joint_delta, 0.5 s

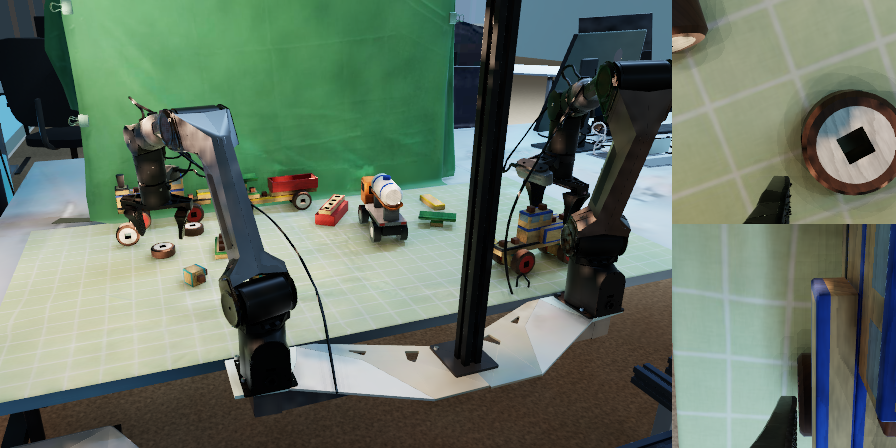R joints -20 69 -43 2 68 -117, 174 -354 111, 0 -1 -100, 99 11 0, 83. L joints 18 121 -98 -10 60 44, 461 418 65, 24 -6 -97, -37 -93 -4, 77. Camera -689 424 499, 88 -31 -36, -33 -94 0

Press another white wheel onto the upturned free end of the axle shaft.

R500500500500500500499 L516517484482502481501
